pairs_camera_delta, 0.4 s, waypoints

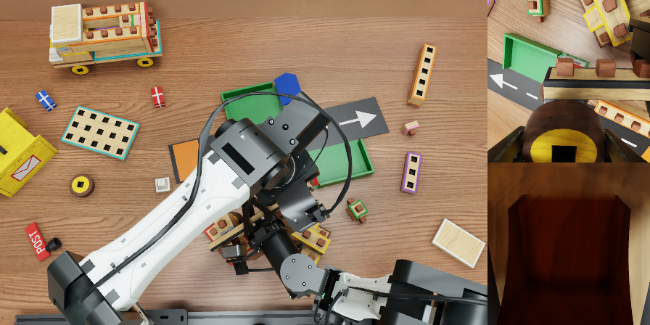R 11 74 780, -51 -77 38, -36 -21 -91, 27. L 83 27 705, 33 17 93, -81 55 19, 51. Camera 899, 0 -34 -94

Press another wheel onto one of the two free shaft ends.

R: position x=+1 y=+0 z=+1 rotation rx=-0.2 ry=+0.3 rz=+0.1 grip=-27 | L: position x=+1 y=-2 z=+2 rotation rx=-0.4 ry=+0.6 rz=+0.2 grip=-40
